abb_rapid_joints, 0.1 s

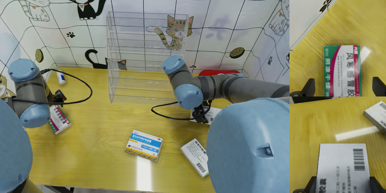R joints 99 -63 104 -118 -121 113, 533 -232 48, -11 -56 -82, -98 20 0, 79. L joints -64 -101 -124 -32 95 -17, 516 430 68, 19 18 -96, 68 -73 0, 88. Camera 76 6 755, 61 3 -79, 4 -100 -1
T_ROB_R: MoveAbsJ [98.7,-63.2,103.7,-118.4,-121.5,113.4], vmax, fine, tool0;
T_ROB_R: g_MoveTo 79.1;
T_ROB_L: MoveAbsJ [-64.4,-101.1,-123.8,-32.1,94.9,-17.1], vmax, fine, tool0;
T_ROB_L: g_MoveTo 87.5;

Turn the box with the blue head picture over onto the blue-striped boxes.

T_ROB_R: MoveAbsJ [98.8,-64.1,103.2,-117.0,-121.4,113.4], vmax, fine, tool0;
T_ROB_R: g_MoveTo 78.6;
T_ROB_L: g_MoveTo 87.1;
